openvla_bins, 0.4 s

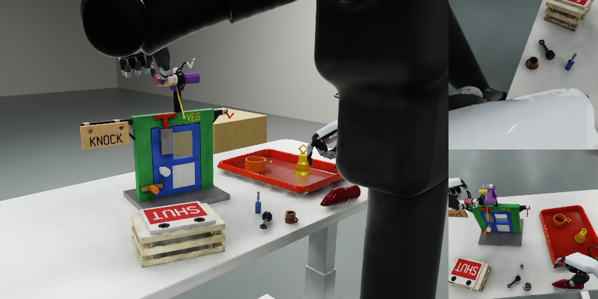R 237 38 981, -44 78 -44, -82 -15 55, 55, tips -28 96 193, -34 176 214, -42 112 160, -63 117 152, -84 123 145. L -140 -151 906, 41 75 52, -55 -25 80, 23, tips 22 120 188, 24 180 198, 32 129 148, 54 134 141, 75 138 136. Camera 391, 0 -97 -25

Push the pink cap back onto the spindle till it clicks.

128 128 128 128 128 128 163 128 128 128 128 128 128 128 128 128 128 128 128 128 128 128 132 128 130 128 128 128 0 128 128 128 128 128 128 128 128 128 128 128 128 128 128 128
